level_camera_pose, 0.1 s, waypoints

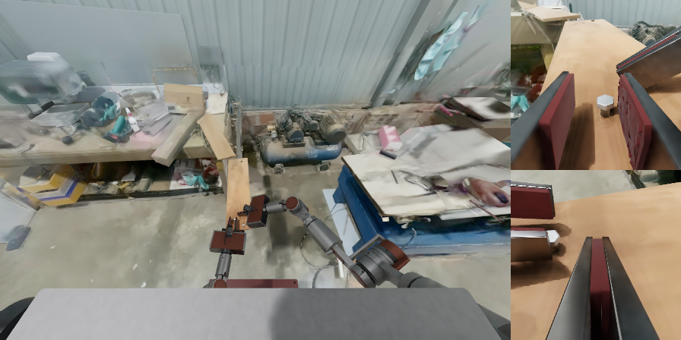R -70 823 427, -79 59 14, 17 0 99, 0. L -104 822 393, 8 15 99, 100 1 -8, 25. Base. Camera 1640, 1 75 67, 100 -1 0
R483706357421559514517500599000 L474705348508515599600501492025 B500500500

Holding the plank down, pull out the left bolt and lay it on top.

R482706357420559515519500598000 L475705349509515598600500491024
